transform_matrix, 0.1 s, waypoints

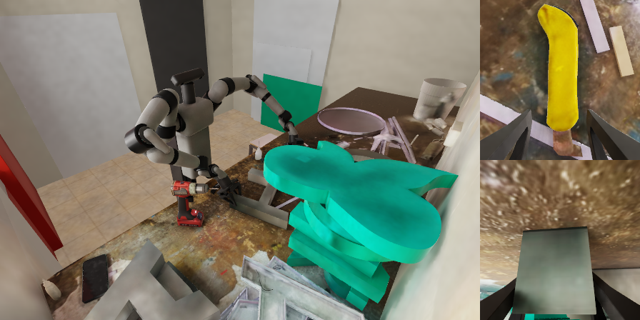R 334 -104 30, 60 4 -80, -6 100 1, 48. L 411 382 32, 37 -45 -81, -77 -64 0, 49. Camera 793 -752 804, -47 68 -56, 83 56 0
right matrix: -0.796 -0.056 0.602 0.334 -0.038 0.998 0.042 -0.104 -0.604 0.010 -0.797 0.030; gripper: 0.048
left matrix: 0.521 -0.771 0.366 0.411 -0.627 -0.637 -0.449 0.382 0.580 0.005 -0.815 0.032; gripper: 0.049

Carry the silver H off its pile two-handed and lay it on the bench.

right matrix: -0.802 -0.060 0.594 0.333 -0.045 0.998 0.040 -0.104 -0.595 0.006 -0.804 0.030; gripper: 0.006
left matrix: 0.521 -0.774 0.360 0.413 -0.634 -0.633 -0.444 0.377 0.571 0.003 -0.821 0.025; gripper: 0.050
